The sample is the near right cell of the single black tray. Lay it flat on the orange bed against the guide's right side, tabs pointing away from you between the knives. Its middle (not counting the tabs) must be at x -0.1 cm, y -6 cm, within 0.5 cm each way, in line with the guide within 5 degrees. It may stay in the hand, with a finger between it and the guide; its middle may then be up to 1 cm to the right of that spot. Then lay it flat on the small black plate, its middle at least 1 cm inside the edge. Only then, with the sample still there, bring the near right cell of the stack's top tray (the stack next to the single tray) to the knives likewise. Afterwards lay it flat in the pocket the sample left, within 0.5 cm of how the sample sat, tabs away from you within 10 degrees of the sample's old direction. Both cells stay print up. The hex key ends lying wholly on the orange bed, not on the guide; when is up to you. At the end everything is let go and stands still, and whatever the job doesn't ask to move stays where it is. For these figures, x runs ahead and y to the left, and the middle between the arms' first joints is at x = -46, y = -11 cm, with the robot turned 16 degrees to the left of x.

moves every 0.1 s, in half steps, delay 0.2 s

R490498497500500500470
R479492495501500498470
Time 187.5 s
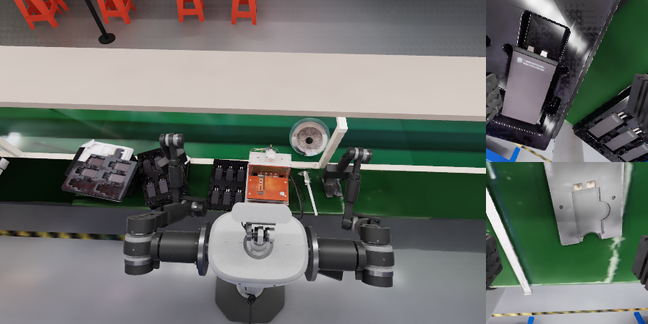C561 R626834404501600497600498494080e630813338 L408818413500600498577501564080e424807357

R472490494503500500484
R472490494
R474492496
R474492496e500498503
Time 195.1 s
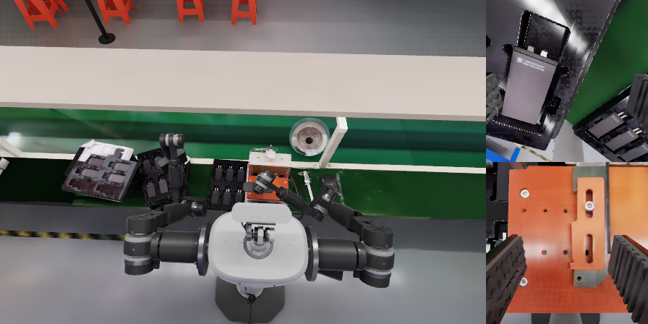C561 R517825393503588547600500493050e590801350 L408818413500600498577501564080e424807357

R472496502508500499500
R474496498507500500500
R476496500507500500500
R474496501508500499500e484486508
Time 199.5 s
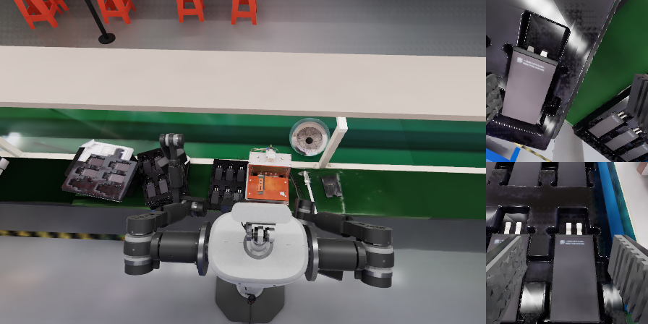C561 R490847388506563577600500492050e572806334 L408818413500600498577501564080e424807357

R504502501e502510484
R503504500e503512482
R502506497
R503504500
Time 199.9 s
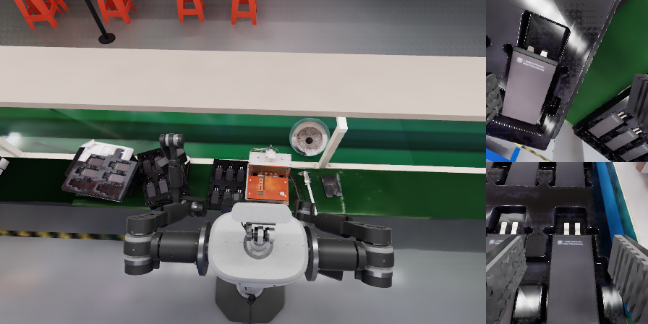C561 R491849388507562578600499492050e572807332 L408818413500600498577501564080e424807357

R502500501502500501500
R502498501
hold
R503498502
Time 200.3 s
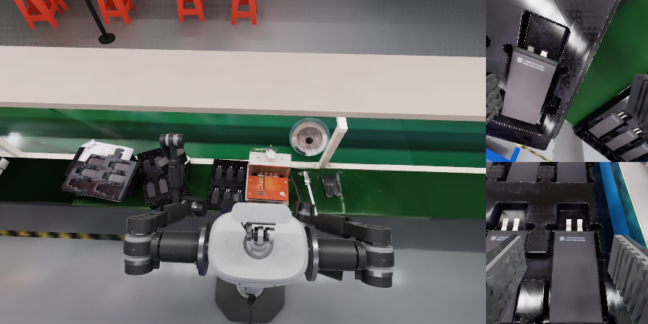C561 R490849388506562578600500492050e572807331 L408818413500600498577501564080e424807357

R504498501
hold
hold
hold
R501512506e501502498
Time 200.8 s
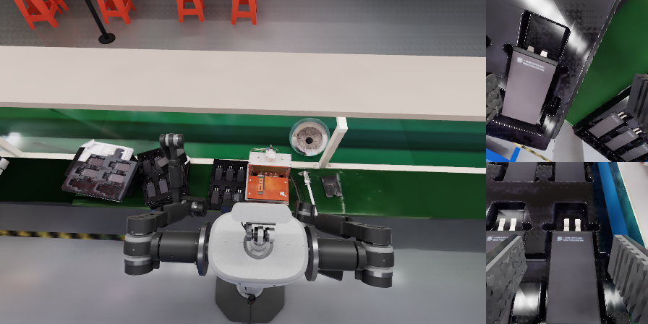C561 R491849388507562578600500492050e572808331 L408818413500600498577501564080e424807357

R505538514e504504498
R508544516e505504496
R509524509e502502497
R503506502
hold
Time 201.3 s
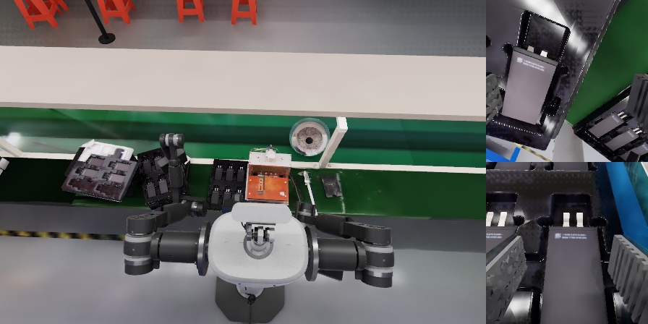C561 R492855390506562578600500492050e573808331 L408818413500600498577501564080e424807357

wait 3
R500502500
hold
R502502501
R502504501
R500506500e496506485
R500506500e496508482
R500508497
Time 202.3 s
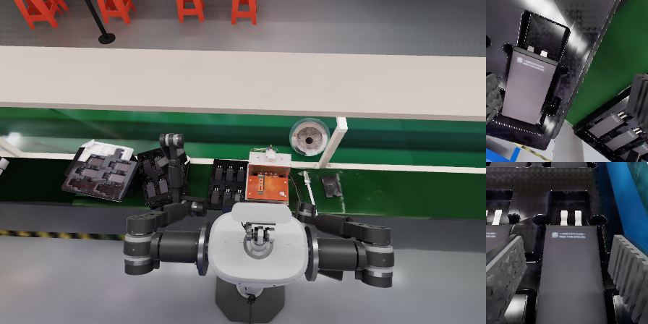C561 R492855391506562579600500492050e573808330 L408818413500600498577501564080e424807357

R501506498
R500504500
R500506500
R500506500
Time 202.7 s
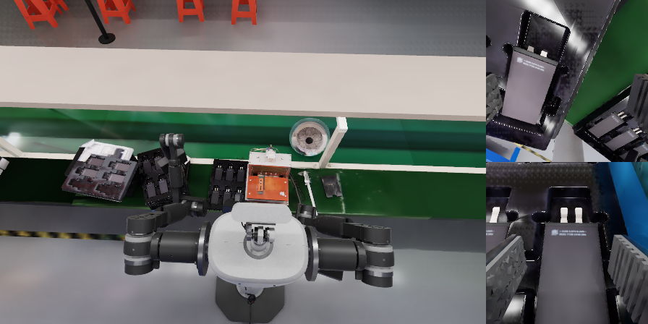C561 R492857391506562578600500492050e573809328 L408818413500600498577501564080e424807357

R501506498
R500504500
R500504500e496506485
R500506500e497506483
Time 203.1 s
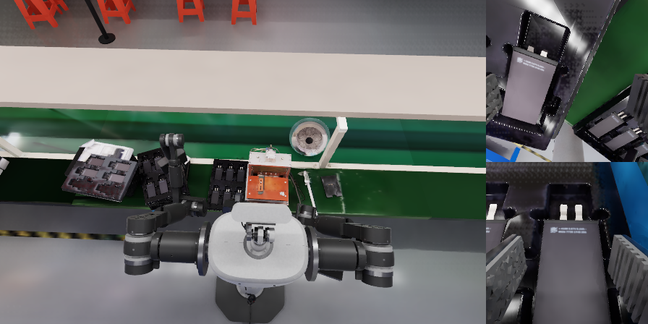C561 R492858391506562578600500492050e573810328 L408818413500600498577501564080e424807357

R502510497
R501506498
R500504500
R500506500
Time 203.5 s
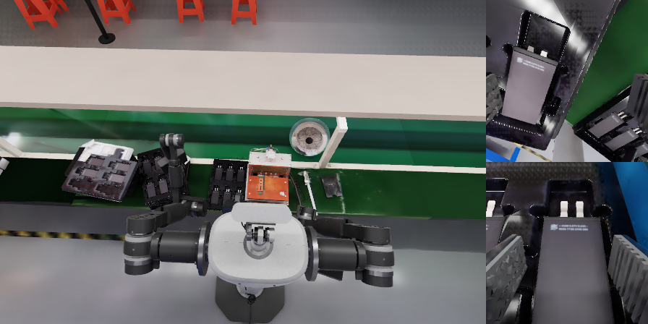C561 R492858391506562578600500492050e573810326 L408818413500600498577501564080e424807357

R500506500
R500500500
R500500500
R502500501
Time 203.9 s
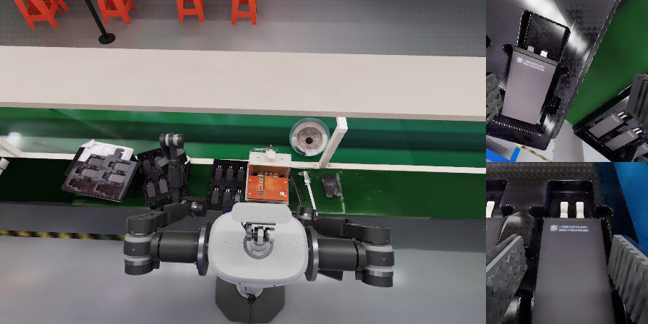C561 R492859391506562578600500492050e573810326 L408818413500600498577501564080e424807357

hold
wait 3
R500500500500500500478
R500500500500500500478
R500500500500500500487
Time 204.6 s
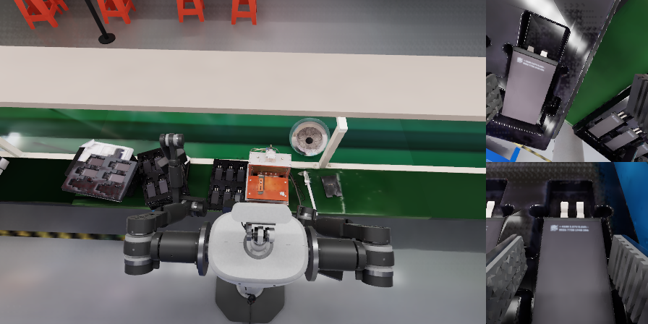C561 R491859391506562578600501492041e573810326 L408818413500600498577501564080e424807357

R500500500500500500488
R500500500500500500488
R500486500
R500474500
R495440494
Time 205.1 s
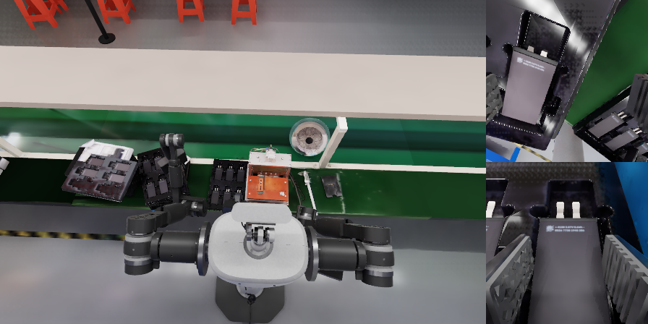C561 R492858391506562578600500492041e573810327 L408818413500600498577501564080e424807357

R489412487
R491394496
R495386504496498502490
R500386517488496503490
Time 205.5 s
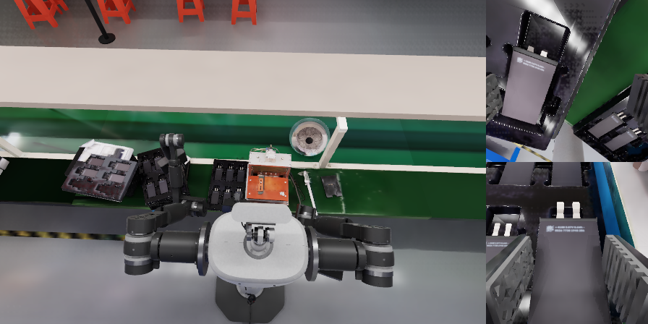C561 R492844389507563578600499492041e572808329 L408818413500600498577501564080e424807357

R504386528482496504490
R505430521490498503490
R500474510
hold
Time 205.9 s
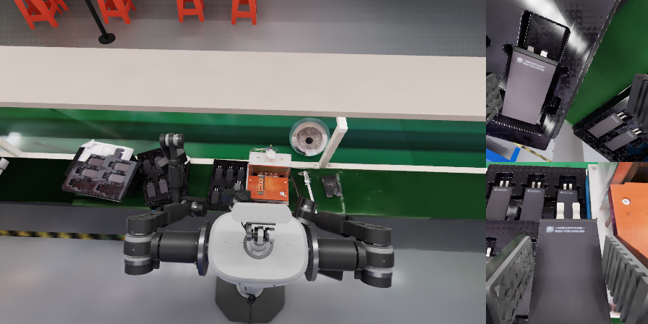C561 R492822393504569572600500494041e570804335 L408818413500600498577501564080e424807357

hold
R506500502e510498510
R527498507506500505490e541494539
R557496517515498506490e585484574
R594502524518496503490e619466601
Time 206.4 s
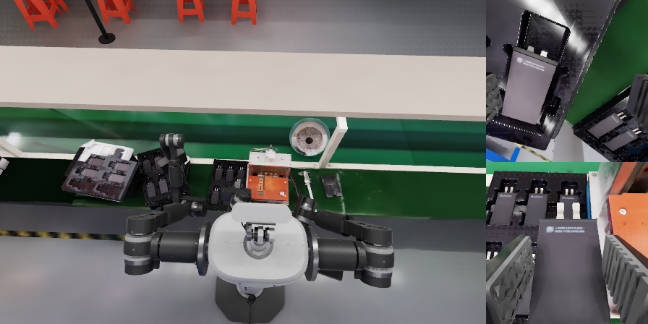C561 R494823392503569572600502494041e575801341 L408818413500600498577501564080e424807357

R627508526516496499490e641444612
R653510524512498494490e646424609
R661508523509502491490e636414592
R644504520507504490490e611422566
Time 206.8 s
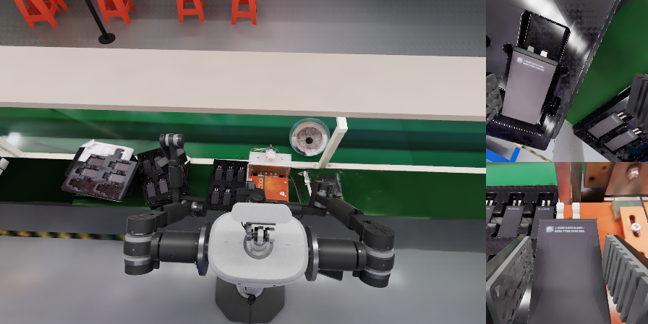C561 R517825395500563578600505496041e597793358 L408818413500600498577501564080e424807357

R597500516504504491490e569446538
R543498509e529476514
R509498504
hold
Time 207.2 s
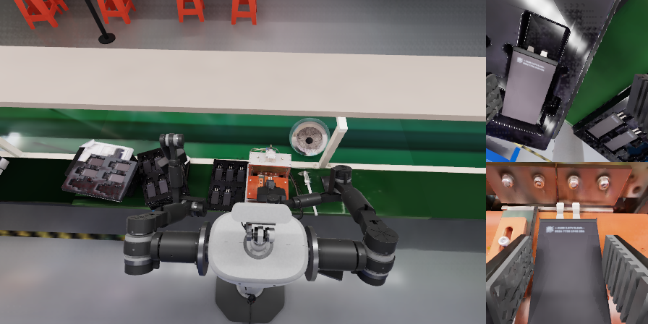C561 R537826397505561579600499494041e614782369 L408818413500600498577501564080e424807357

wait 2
R500510507e504502498
R499532522e506510495
R500538524500502500490e506512492
R503522512e501506496
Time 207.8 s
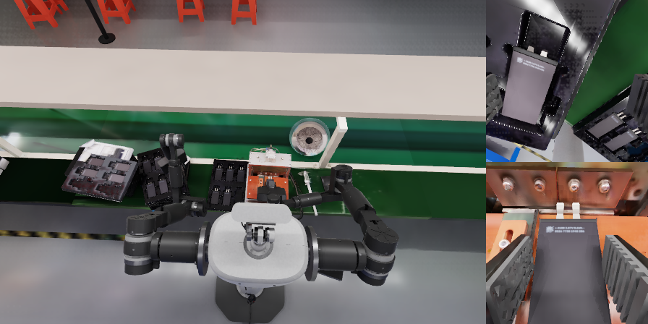C561 R536828400504560580600500495041e614782369 L408818413500600498577501564080e424807357

R502506501
hold
hold
hold
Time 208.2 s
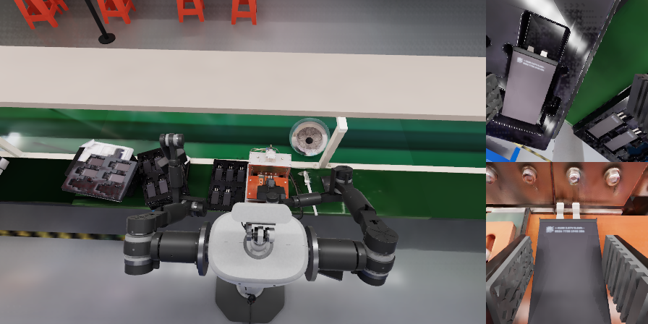C561 R537831401505560580600500493041e615783368 L408818413500600498577501564080e424807357

R502502501
R500504503
R500504503
R500504503
R500502503e500484510
R500500503e501480513
R501496508
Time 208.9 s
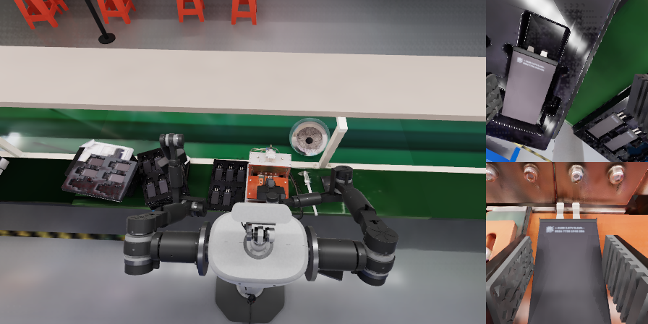C561 R537833401505561579600500493041e615783368 L408818413500600498577501564080e424807357

R501500506
R501500506
R499500504
R499500504
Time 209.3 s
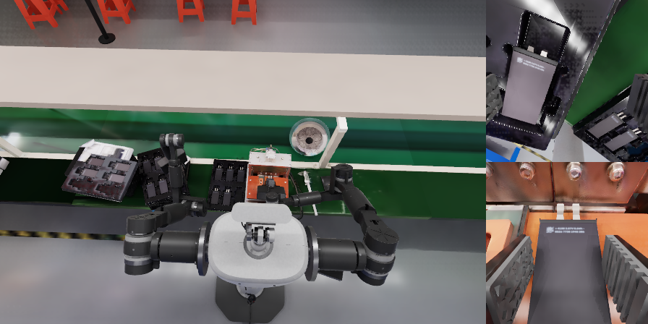C561 R537832402505561579600500493041e615781370 L408818413500600498577501564080e424807357

R501500506e502482511
R501500506e502480511
R501498506
R499500504
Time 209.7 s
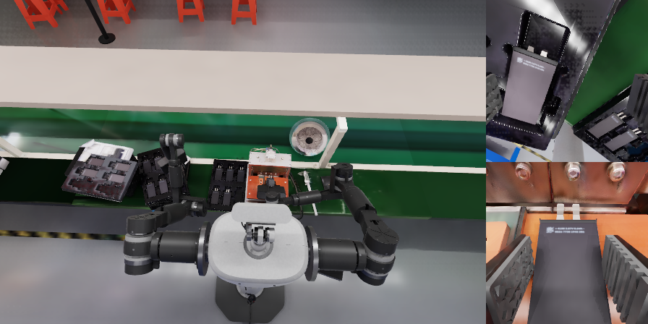C561 R537832403505561579600500493041e615779370 L408818413500600498577501564080e424807357

R501500506
R502500504
R500502503e501486508
R499504502e500486507
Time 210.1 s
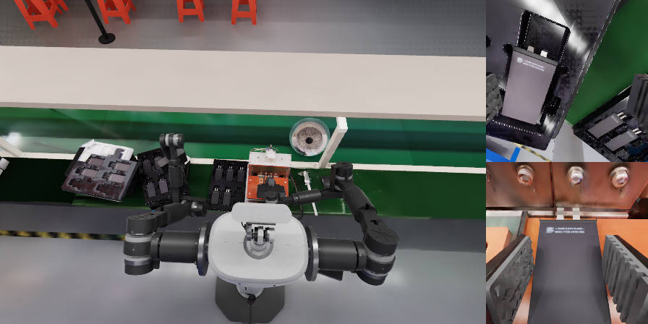C561 R537832404505561579600500494041e615778371 L408818413500600498577501564080e424807357

R500502503
R502504501
R500506500
R500506500
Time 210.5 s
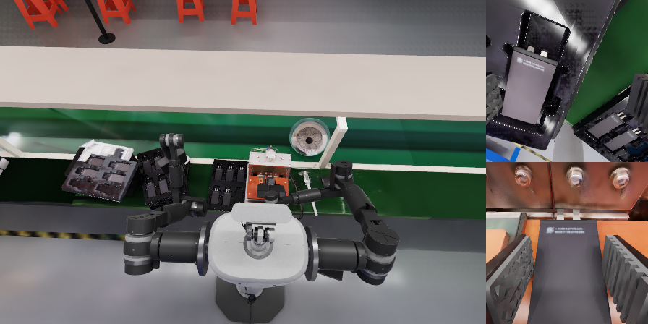C561 R537833404505560580600500494041e614777372 L408818413500600498577501564080e424807357

R500504500e501490506
R500500500
R500500500
hold
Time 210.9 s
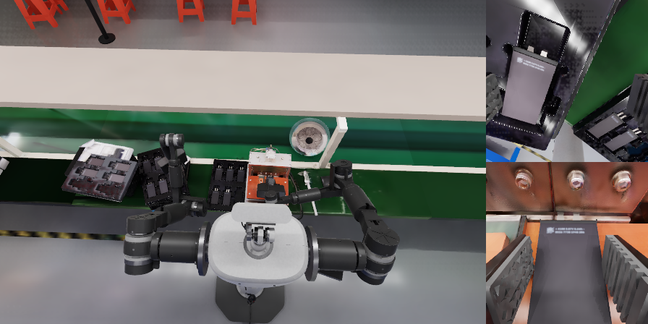C561 R537833405505560580600500493041e614776372 L408818413500600498577501564080e424807357

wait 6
R501500488
R502498480
R502498477
R501498478
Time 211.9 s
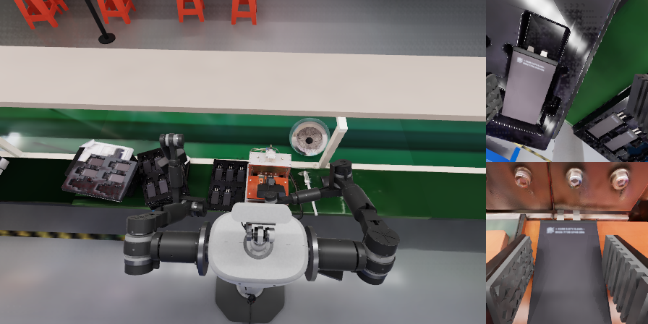C561 R537833403506560580600500493041e614776373 L408818413500600498577501564080e424807357

R499464477
R497432473e482460521
R495450486e487466518
R494480501
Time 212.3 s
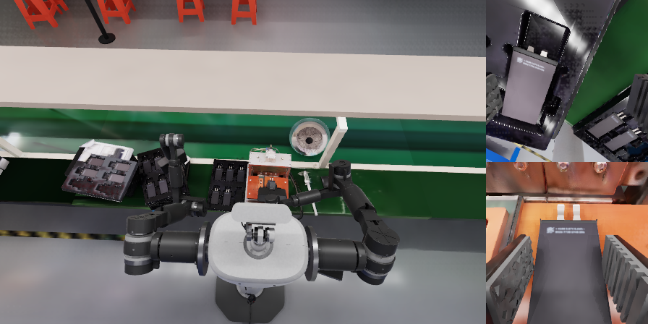C561 R538827397507561579600499492041e612775373 L408818413500600498577501564080e424807357

hold
hold
hold
R514502495497504500490e505494504
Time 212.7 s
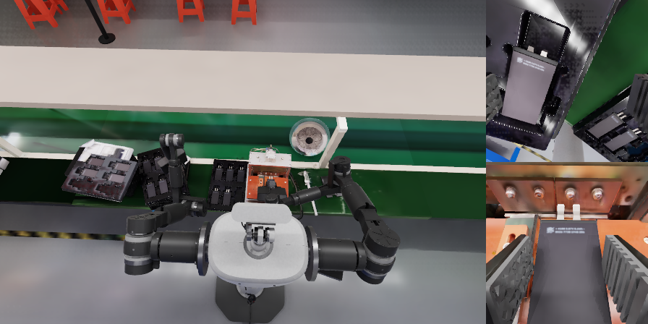C561 R537824397505561579600500493041e612770375 L408818413500600498577501564080e424807357

R549502484491512499490e519476511
R588498470486518495490e531454518
R611490467486522492490e541442522
R608484470489522492490e539444518
R575484482493516493490e526462512
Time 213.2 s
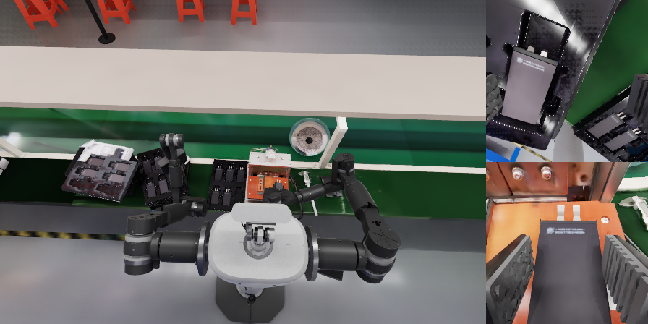C561 R553825390517568572598496481041e615765377 L408818413500600498577501564080e424807357

R531490495498506496490e511482505
R504498501
hold
hold
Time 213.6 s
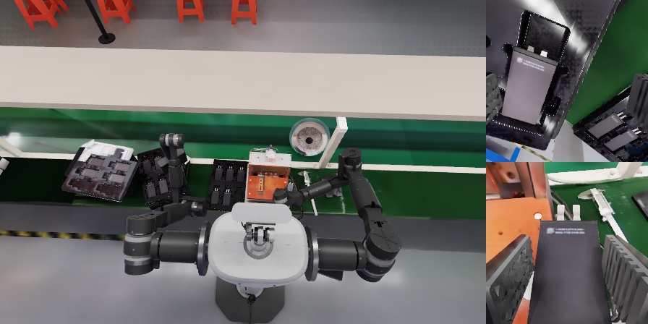C561 R562823388524569568596492474041e620759379 L408818413500600498577501564080e424807357

hold
R505504506e507498500
R518516523505500504490e526494499
R538532547509502504490e550490496
R563546566512502504490e572486493
R584554578514500505490e594480487
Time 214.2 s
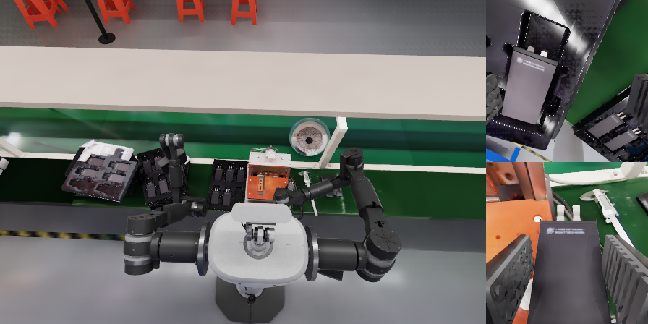C561 R565826392521568570597496475041e626758379 L408818413500600498577501564080e424807357

R608558583515496503490e609474480
R629560581513494502490e614468472
R644560570510492500490e617464464
R654558553508490499490e613462456
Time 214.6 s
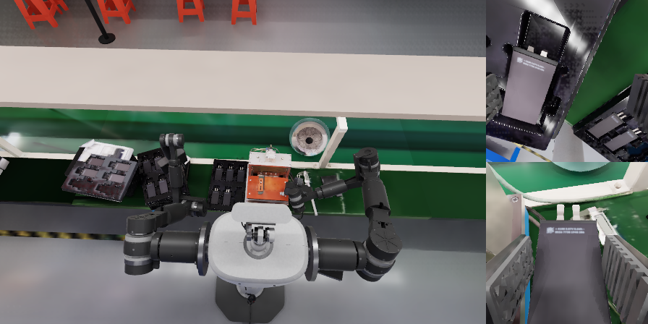C561 R583838409515561578598503479041e644753375 L408818413500600498577501564080e424807357

R659556534505490496490e607462452
R653552515499488494490e596464449
R640546498495488494490e584466450
R623538488495492494490e567470455
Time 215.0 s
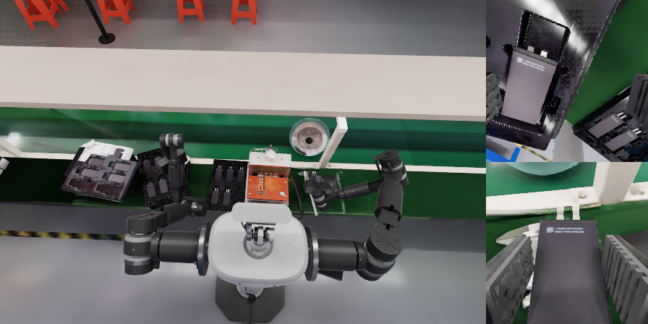C561 R612850417507558581599504489041e665746367 L408818413500600498577501564080e424807357

R593528484495494494490e549480464
R557518487495496496490e529486477
R526506494e511494491
R508500499
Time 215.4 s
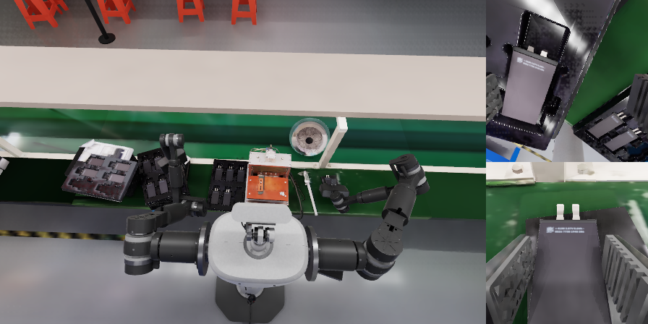C561 R631857415504561579600500494041e676742360 L408818413500600498577501564080e424807357

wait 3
R500502503
hold
R502502501
R502502501
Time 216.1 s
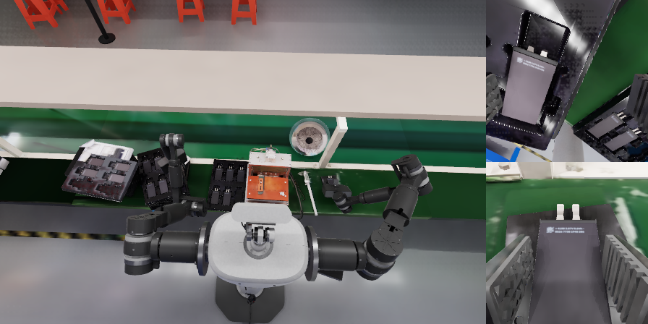C561 R632857415505561579600500494041e677741359 L408818413500600498577501564080e424807357

R502502504
hold
hold
R500502500
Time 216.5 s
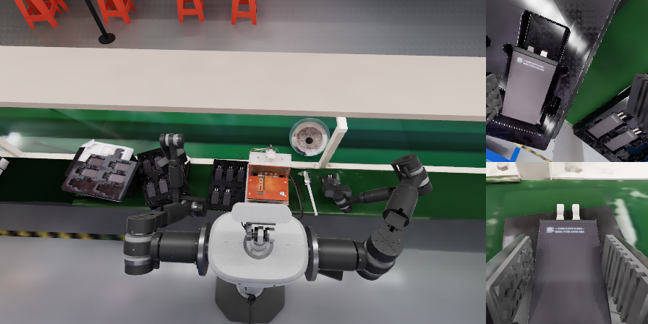C561 R632857415505561579600500494041e677741359 L408818413500600498577501564080e424807357

R500504500
R500504500
R500504500
Re491500509
R500504500e491498509
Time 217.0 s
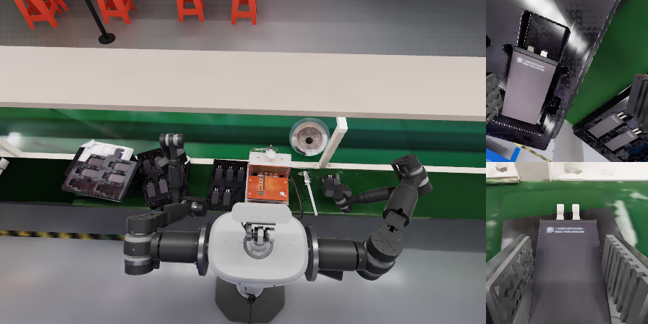C561 R632857416505561579600500494041e677741359 L408818413500600498577501564080e424807357

hold
R500502500
R500500500
hold
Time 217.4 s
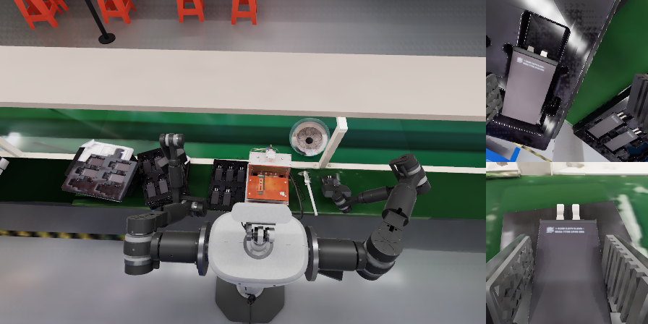C561 R632858415504562579600500494041e676741360 L408818413500600498577501564080e424807357

hold
hold
R500500500500500500514
R500500500500500500513
R500500500500500500506
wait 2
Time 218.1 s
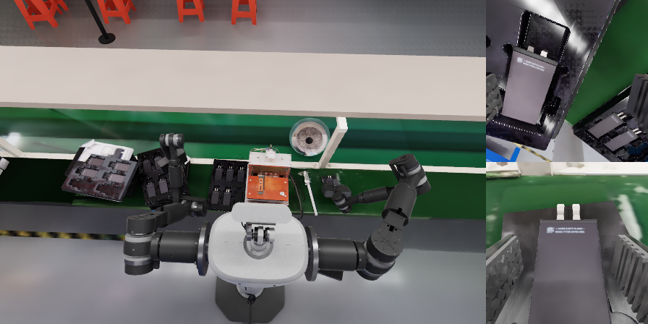C561 R632858415504562579600500494054e676740360 L408818413500600498577501564080e424807357

hold
R500480500
R500460500
R500432507500500500466
R502414514500500500466
R501440516503500500481
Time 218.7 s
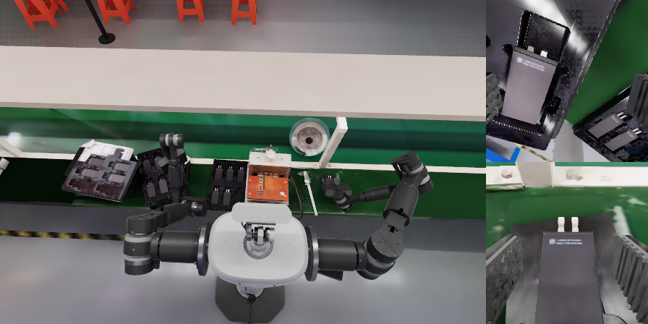C561 R632851416505562578600500494039e677736359 L408818413500600498577501564080e424807357

R500476510503500500495
R500498500
hold
hold
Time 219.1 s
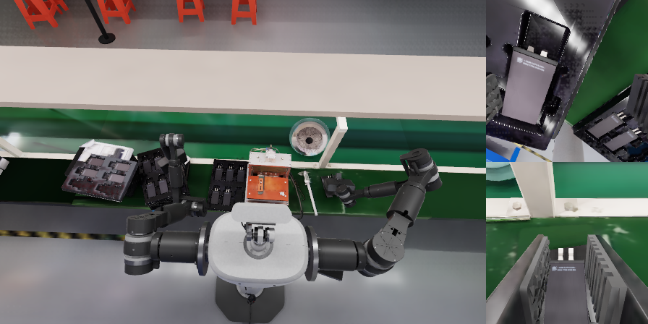C561 R632843418505561579600500494021e679728358 L408818413500600498577501564080e424807357

hold
L497500500e502498501
L487500501496500499500e507492507
L476500500491500499500e514484515
L470500498488502499500e521476522
L469500492482504497500e527468527
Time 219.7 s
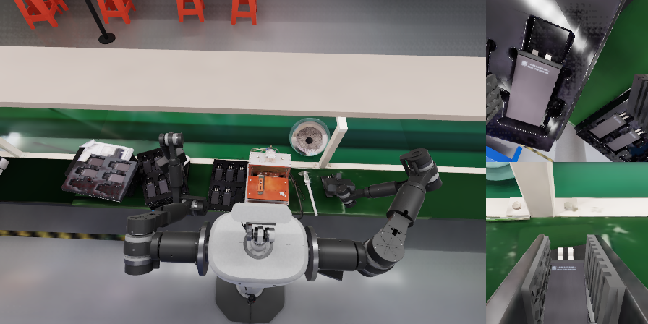C561 R632843418505561579600500494021e679728358 L405819413500600495577503563080e426805358

L473502486479506492500e532462531
L481504481478510489500e535456530
L492504474476514485500e538454530
L504504471474516481500e538450530
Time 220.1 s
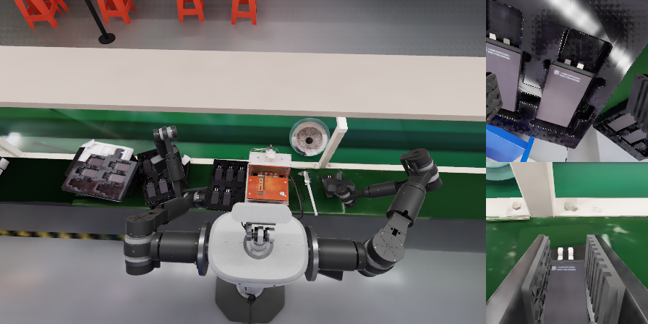C561 R632843418505561579600500494021e679728358 L398819409503598481581509558080e431798364

L514502471474518478500e539450528
L523500472475520477500e537452524
L529498474479522478500e533456519
L528496478482520480500e528464516
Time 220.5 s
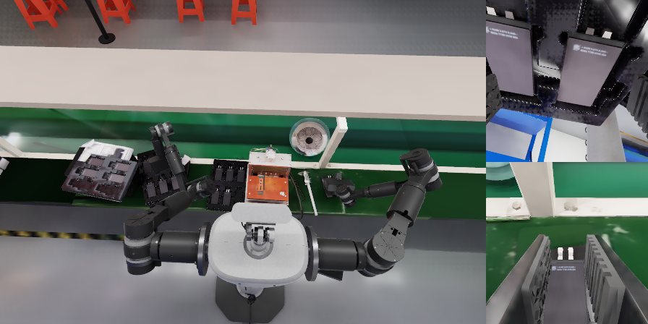C561 R632843418505561579600500494021e679728358 L400821403512591461590507544080e439789369

L523496485487514483500e522472511
L516496492493508490500e513482507
L507498497e506492502
hold
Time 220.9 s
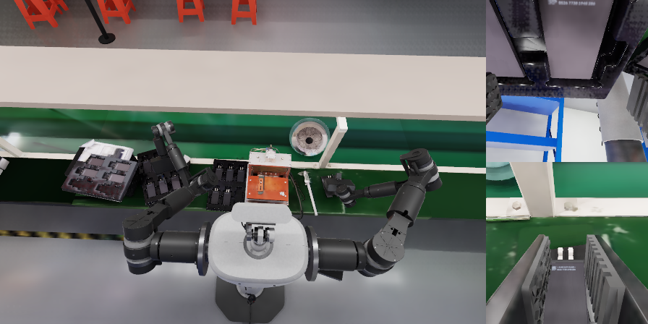C561 R632843418505561579600500494021e679728358 L404820399517585451594500533080e443783371

hold
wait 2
L501512498e502504497
L502532497e504512491
L502536497e504514488
